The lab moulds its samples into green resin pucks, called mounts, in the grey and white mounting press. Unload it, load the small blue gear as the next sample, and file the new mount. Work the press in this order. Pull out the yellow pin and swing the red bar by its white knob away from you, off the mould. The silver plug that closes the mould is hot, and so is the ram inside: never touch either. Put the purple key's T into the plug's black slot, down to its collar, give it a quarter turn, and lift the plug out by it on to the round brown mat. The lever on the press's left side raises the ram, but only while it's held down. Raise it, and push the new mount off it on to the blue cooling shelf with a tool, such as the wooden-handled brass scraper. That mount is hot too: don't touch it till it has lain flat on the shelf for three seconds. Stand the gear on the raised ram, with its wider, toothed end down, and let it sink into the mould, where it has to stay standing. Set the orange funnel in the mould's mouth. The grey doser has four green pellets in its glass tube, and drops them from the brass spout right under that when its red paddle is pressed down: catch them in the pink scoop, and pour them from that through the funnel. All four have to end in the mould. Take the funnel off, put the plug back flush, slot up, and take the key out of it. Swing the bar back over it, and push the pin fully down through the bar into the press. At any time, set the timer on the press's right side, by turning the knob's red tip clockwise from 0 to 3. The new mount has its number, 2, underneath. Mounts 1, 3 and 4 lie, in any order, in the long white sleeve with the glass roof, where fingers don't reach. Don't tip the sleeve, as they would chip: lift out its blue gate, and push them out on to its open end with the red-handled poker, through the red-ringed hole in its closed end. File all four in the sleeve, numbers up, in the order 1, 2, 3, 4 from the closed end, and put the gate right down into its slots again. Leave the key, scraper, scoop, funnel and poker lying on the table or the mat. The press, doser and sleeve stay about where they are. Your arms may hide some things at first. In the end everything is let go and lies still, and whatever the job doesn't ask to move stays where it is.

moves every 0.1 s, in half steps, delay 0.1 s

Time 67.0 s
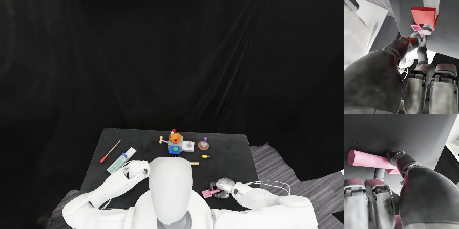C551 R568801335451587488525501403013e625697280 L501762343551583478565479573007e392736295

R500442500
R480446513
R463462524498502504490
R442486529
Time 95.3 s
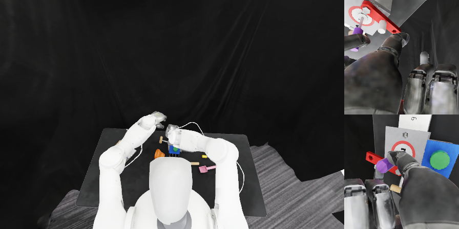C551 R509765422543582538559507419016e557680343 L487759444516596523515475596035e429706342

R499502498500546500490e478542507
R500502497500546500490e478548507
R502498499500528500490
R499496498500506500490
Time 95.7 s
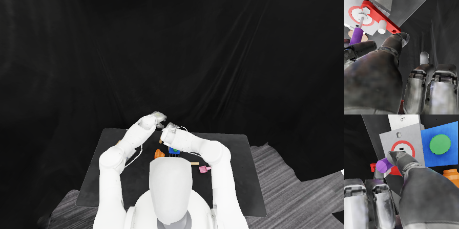C551 R510765422552582525534507406016e553686344 L487759444516596523515475596035e429706342

R500496500
hold
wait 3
R500498500500492500490
R500500500500484500490
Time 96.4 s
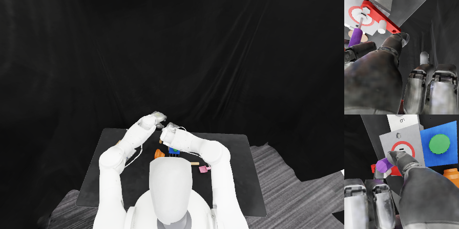C551 R509764422551582525536507407016e553686344 L487759444516596523515475596035e429706342

R503496500500490500490
R503490500
R500482500
R500478500e513502500
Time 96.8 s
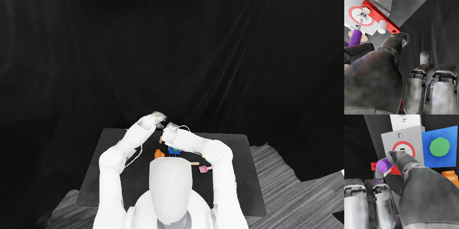C551 R510762422550582528540507408016e555684344 L487759444516596523515475596035e429706342

R500486500e511508502
hold
hold
hold
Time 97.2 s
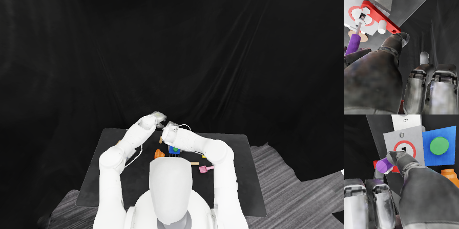C551 R510761422550582528540507408016e558683343 L487759444516596523515475596035e429706342

hold
R502478496
R504454492498500501490
R517440457491494514490
R531438421482486526490
R544460406479484531490 L511506492494494492500
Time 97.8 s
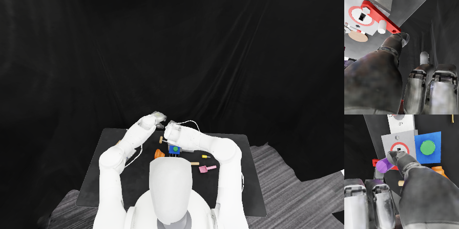C551 R513750412540588524544504410016e570677339 L487759444516596523515475596035e428707342

R544486396477484533490 L522514483489488483500
R542518397479486531490 L525518481488488481500
R540540401479486531490 L525516481487488483500
R538562411479486529490 L527516482487488483500
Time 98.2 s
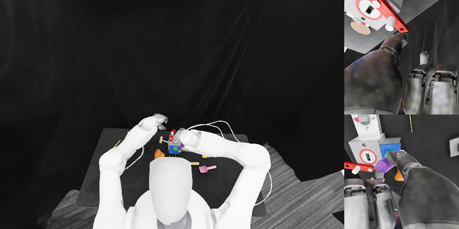C551 R522752390516598511554501416016e593675329 L492762440527595517503482598035e428710341

R534574419481488525490 L528516481488488481500
R530586424484488522490 L525516481488488481500
R528592431486490521490 L524516482488488481500
R523594445488492517490 L523514485489490483500
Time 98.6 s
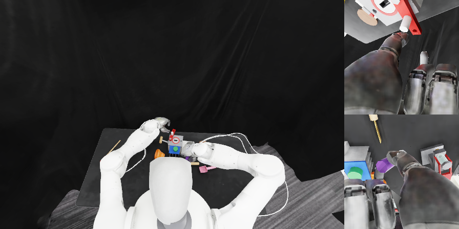C551 R528770373498600500562501421016e605684322 L497766436539592511492491599035e428714340

R516590458490494513490 L522512486491490484500
R509566478495498506490 L522512486491490484500
R504544495 L522514483491490484500
R504534505 L513508490494496492500
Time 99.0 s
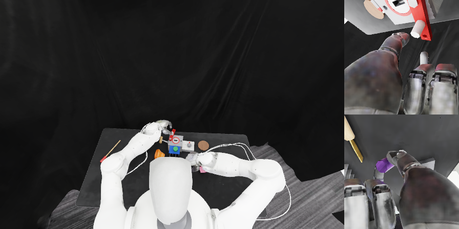C551 R530784368492600495563501423016e607691321 L501768434547588509485498599035e429718339

R509532508 L503502498
R513530510
R514532509
R512534509
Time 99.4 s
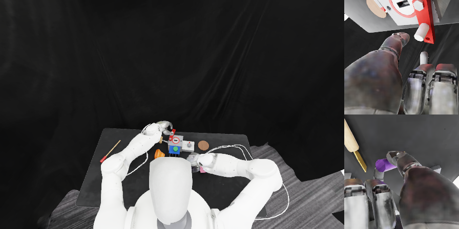C551 R533791371492600496563502423015e606694323 L502769433549587508484500599035e429719339

R512534509
R510534507
R509534506
R504524502
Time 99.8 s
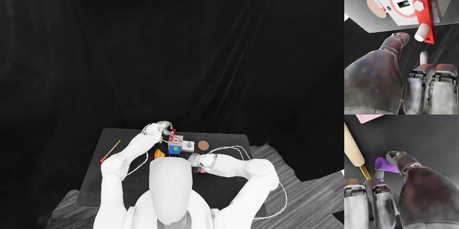C551 R535798373492600496563502423015e604697324 L502769433549587508484500599035e429719339

R503514500
R502506499500498500520
R502504499500498500520
R500502500499500498515
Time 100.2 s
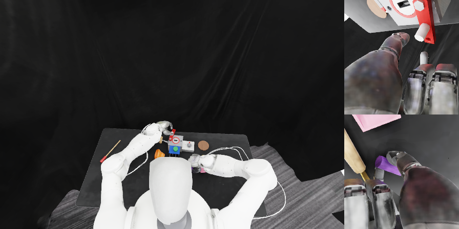C551 R536800373492600495564501423027e603698325 L502769433549587508484500599035e429719339

hold
hold
hold
hold
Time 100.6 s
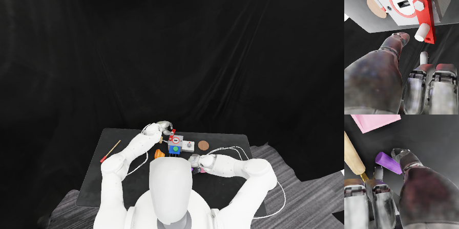C551 R536800373493600495564501423029e604697324 L502769433549587508484500599035e429719339

R501466502 L504518502
R502434503 L508534501502498499500
R535440533506530488500 L507534500
R565454561508558474500 L503526500
R576476570509566468500 L501514502
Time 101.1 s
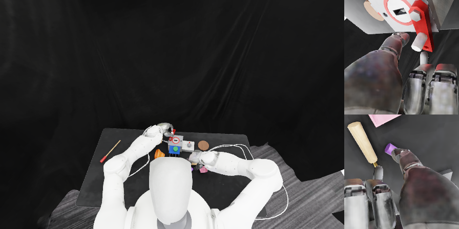C551 R541790378499600498551499414029e606693322 L503775433549587508483500599035e431721339

R576496573509568468500 L501510502
R568518566507562470500 L501504502501500502478
R560534559507556472500 L500502500501500502478
R530524530502530486500 L498500501500500500492
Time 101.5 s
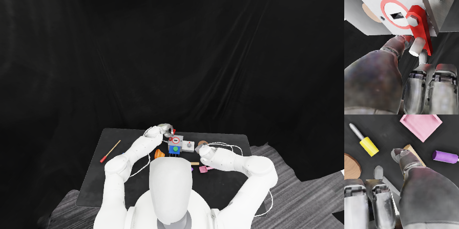C551 R557790393522598499503499400029e602694326 L504776433549587508483500599018e432722339

R504506505500506497500
L512500493500506500500
L523500487500512500500
L527500479500514500500
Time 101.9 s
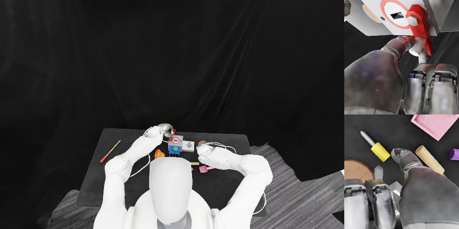C551 R559792395525597498495499400029e599696328 L505776433549587507487499599014e432721339

L526500475500514500500
L519500473500514500500
L515502471500514500500
L505502474498512501500
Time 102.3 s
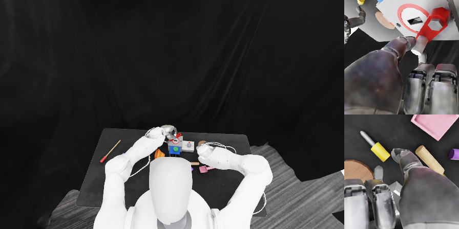C551 R559792395525597498495499400029e599696328 L510776427550587503496499600013e432721339

L501504474498510501500
L496504478498508501500
L494504482500508500500
L493504490501504502521
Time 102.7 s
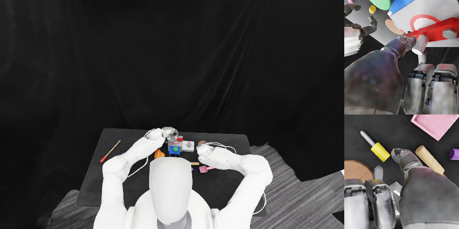C551 R559792395525597498495499400029e599696329 L512776421551586498505500600013e429721338

Re495492504 L493504500500500503521
Re495492504 L496502501498500501511
hold
hold
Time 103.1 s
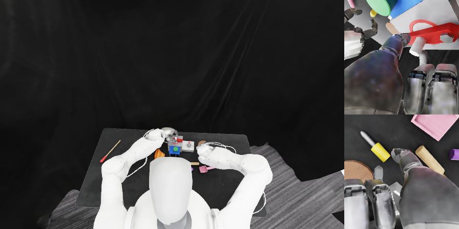C551 R559792395525597498495500400029e599695329 L511776421549587498505500600030e428721338

hold
hold
L496468501
L490436500
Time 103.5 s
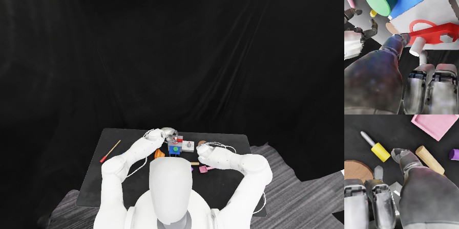C551 R559792395525597498495499400029e599695329 L511775421550587497505500600030e428721338

L492456503
L497490502
hold
hold
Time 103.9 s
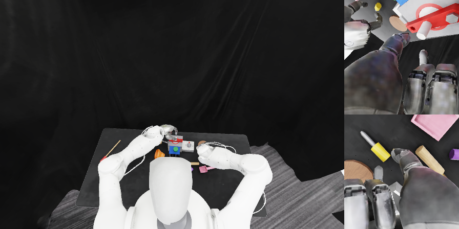C551 R559792395525597498495499400029e598695329 L509768421550587498505500600030e423719337

R510516507 L489498483500488493510
R522532516498498501500 L481496465498478484510
R516534511 L474496459497476482511
R507528502 L475494461497476482507
R502518499 L475494461498476481507
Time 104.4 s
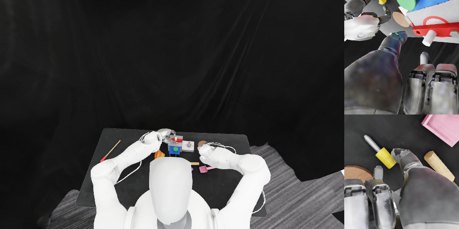C551 R562798397524597498496499400029e597698330 L506767413560580505489502599044e414723331

R500512500 L476494458498476481505
R500506500499500498493 L485498477497486490500
R500504500499500498493 L494502495
R500504500500500500487
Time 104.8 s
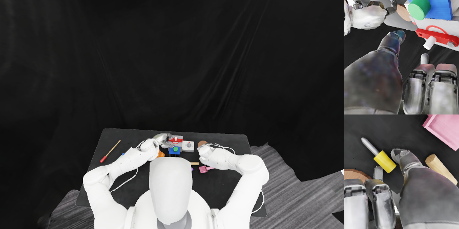C551 R562800397525597497496498400027e597699330 L503766408565575511479505598048e408725326

R500504500500500500491 Le496488505
R502504499500500500491 Le498486507
R502504499500500500494 L500496503
R500504500500500500494
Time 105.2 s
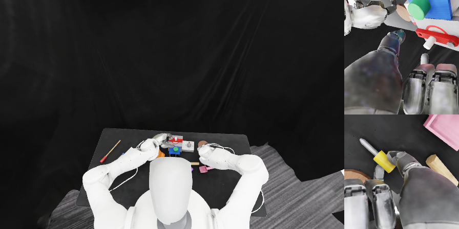C551 R562800398525597498496498400015e596699330 L502766408565575511479505598048e408724326

R502502499500500500495
hold
R500502497
hold
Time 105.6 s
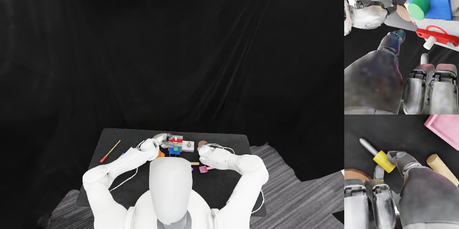C551 R562800398525597498496499400015e596699330 L502766408565575511479505598048e408724327

R500504497
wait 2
R500470497
R500440497
R485430514502502519490
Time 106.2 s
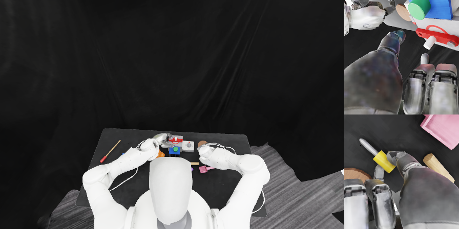C551 R562796397525597497496498400015e598697329 L502766408565575511479505598048e408724327

R464436522502504536490
R447442533504504552490
R434448538505504566490
R429450539505506569490
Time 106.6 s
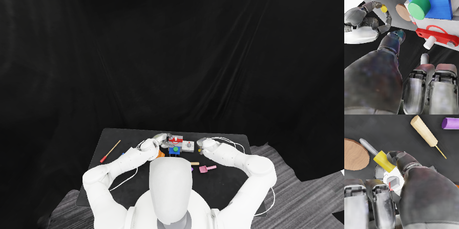C551 R550782403486599499494498400015e603695325 L502766408565575511479505598048e408724327

R429450539505506569490
R429450539505504569490
R430450541505504569490
R428450540504504568490
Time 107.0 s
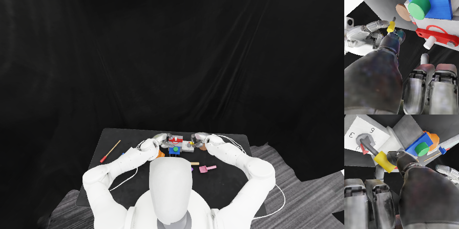C551 R534771412438578504491498400015e602702325 L502766408565575511479505598048e408724327

R428452537504504568490
R434458533503504560490
R440466530502504556490
R466498518501502532490
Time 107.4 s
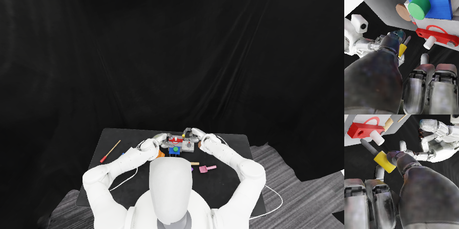C551 R521762419412546507490496401015e597711327 L502766408565575511479505598048e408724327

R491532502500500507490
R500522500
R500506500
hold
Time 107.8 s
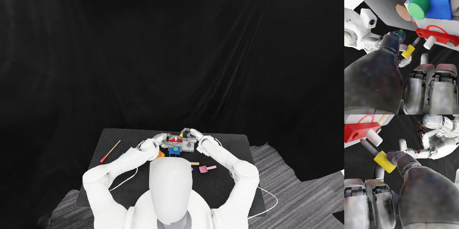C551 R519765420408538508490496401015e593716329 L502766408565575511479505598048e408724327

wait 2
R500502500498502494490
R500506500496504491490
R501504502497504492490
R501506502
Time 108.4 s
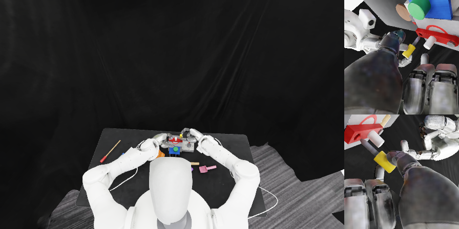C551 R519766420410542509488494401015e593715329 L502766408565575511479505598048e408724327

R501506502
R500508500
R499506498
R499506498
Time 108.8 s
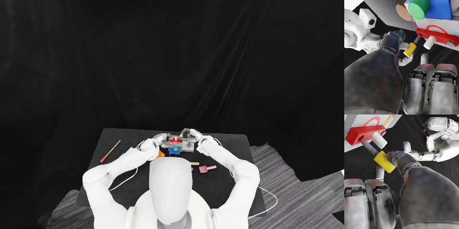C551 R519767420410543509487494401015e593715329 L502766408565575511479505598048e408724327

R500506500
R500506500
R500504500
R500506500
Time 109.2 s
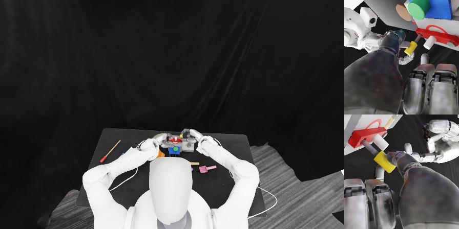C551 R519768420410543509487494401015e593716329 L502766408565575511479505598048e408724327

R500508500
R500508500
R500504500
R500504500
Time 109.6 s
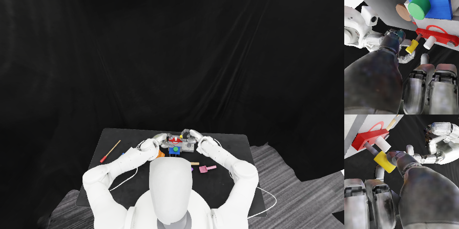C551 R519769420410543509487494401015e592717329 L502766408565575511479505598048e408724327

R500506500
R499508498
R499506498
R500506500
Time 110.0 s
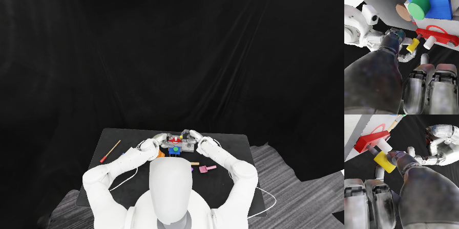C551 R519771420410543509487494401015e592717329 L502766408565575511479505598048e408724327

R500506500
R500508500
R500506500
R500504500
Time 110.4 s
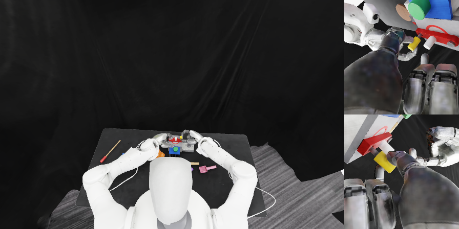C551 R519772420410543509487494401015e591718329 L502766408565575511479505598048e408724327

R500506500
R500508500
R500506500
R500504500
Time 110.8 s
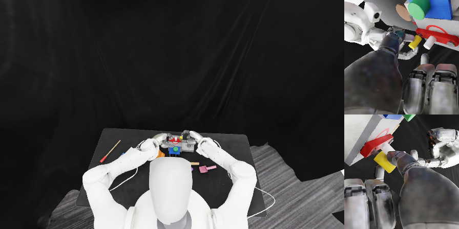C551 R519773420410543509487494401015e591719329 L502766408565575511479505598048e408724327

R500506500
R500508500e498514494
R500506500e499514496
R500506500
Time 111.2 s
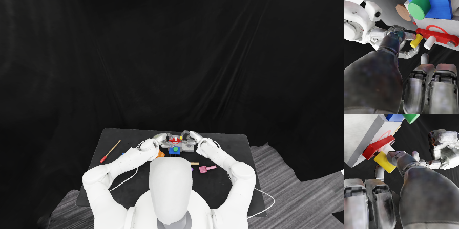C551 R519774420410543509487494401015e590720329 L502766408565575511479505598048e408724327

R500506500
R500506500
R500504500
hold
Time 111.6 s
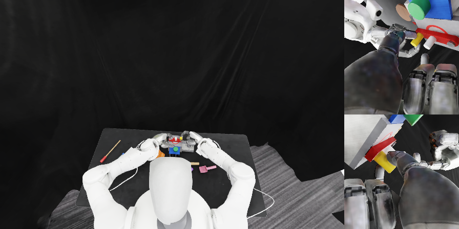C551 R519775420410543509487494401015e590721329 L502766408565575511479505598048e408724327

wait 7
R500502500500500500522
R500502500500500500522
R500502500499500498516
hold
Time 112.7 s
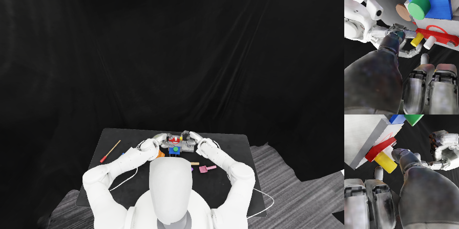C551 R519775420410543509487494401031e590721329 L502766408565575511479505598048e407724326

hold
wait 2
R509476498 L462482476509506488500
R516450498 L422464451519514478500
R529470505505498484511 L402464447520516477500
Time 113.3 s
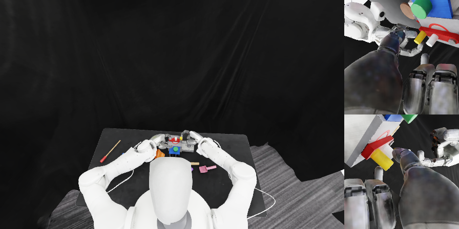C551 R520770420410543508488494401032e592718329 L495762403572568512484499599048e400722319

R534502509509494468511 L406462446519518475500
R540522512512492456513 L406462446519516475500
R544532514514492449508 L406462446517516477500
R547536515515490443511 L408462445517518477500
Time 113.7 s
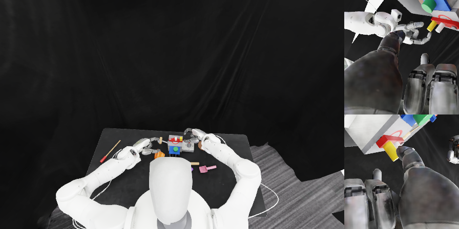C551 R529774422428568508493505400048e594712330 L475753391585552510497487599048e385717303

R549538518515488441508 L408460445520518477500
R546536518515490443507 L446480468510508487500
R544534514514490446500 L485498494
R523518507508494471500
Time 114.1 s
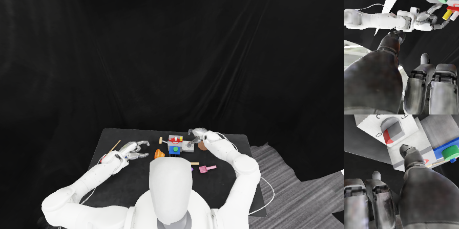C551 R539783425462592513507517402057e592707332 L464748384591542507502479598048e380712295

R504502502504500495500
hold
hold
hold
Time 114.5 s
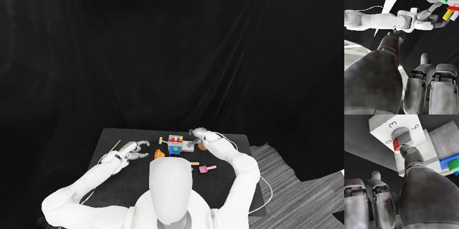C551 R540783425464592514507518402058e590706333 L464748384591542507502479598048e380712295

hold
R500518503
R500538503500498500500
R495534496
R495522494
R494510492
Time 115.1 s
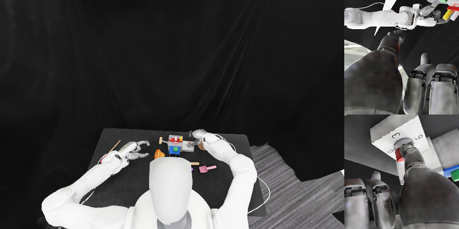C551 R540789425464592514508518402058e589709334 L464748384591542507502479598048e380712295

R493504490
R491500492
R488500494
R486500495
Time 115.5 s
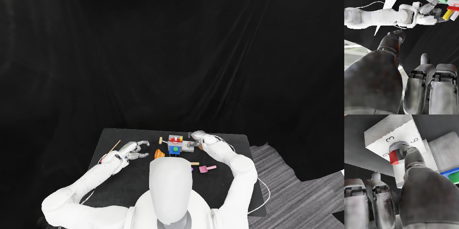C551 R538790423464592514508518402058e589709333 L464748384591542507502479598048e380712295

R486498495
R486498498
R486500501
R484500502
